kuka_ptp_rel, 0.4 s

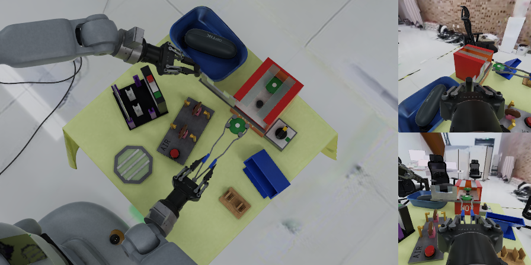R joints 12 56 -103 114 76 32 75, 525 -97 134, 94 12 -31, 14 -99 4, 35. L joints 0 -39 54 -76 -67 17 23, 681 113 181, 54 -66 -53, -77 -63 0, 19. Camera 361 -228 1448, 15 16 -98, 72 -69 0

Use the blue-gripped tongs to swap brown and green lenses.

R: PTP_REL {A1 -5.89, A2 -0.17, A3 4.30, A4 -2.32, A5 -5.15, A6 0.69, A7 2.44}
R: GRIP(25.6)
L: GRIP(12.7)
